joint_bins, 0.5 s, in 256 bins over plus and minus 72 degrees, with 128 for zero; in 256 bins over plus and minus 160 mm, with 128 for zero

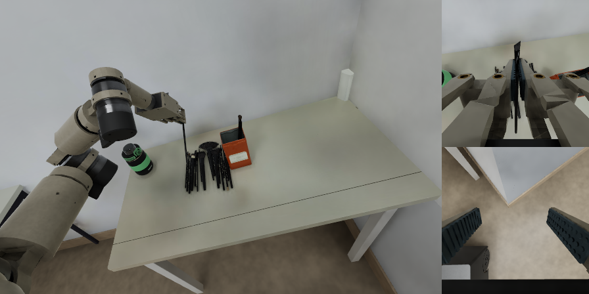R joints 117 -88 68 83 -11 -59 -154, 449 -434 -202, 41 -2 -91, -1 -100 2, 76. L joints -21 59 -29 -101 -49 111 -79, 649 484 234, 54 24 -81, 44 -90 3, 4. Base. Head 32 50. Camera 297 22 624, 51 49 -70, 47 -85 -25

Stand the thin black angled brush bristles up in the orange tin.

128 128 128 128 128 128 128 255 141 124 149 96 183 102 125 0 128 128 128 128 128
